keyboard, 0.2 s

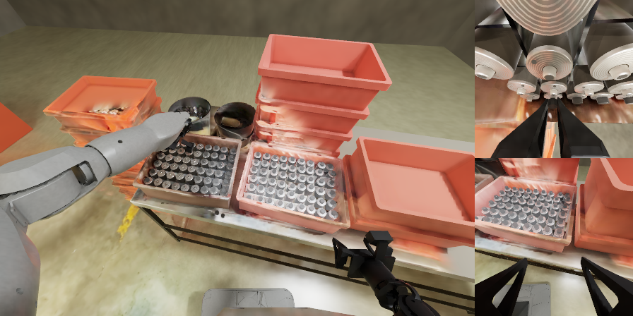R 336 576 124, 2 60 80, 100 -1 -2, 89. L -333 644 553, -56 82 11, -18 1 -98, 15. Base. Camera 743, 0 80 60, 100 0 0

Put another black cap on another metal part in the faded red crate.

L> a5 f3 x6
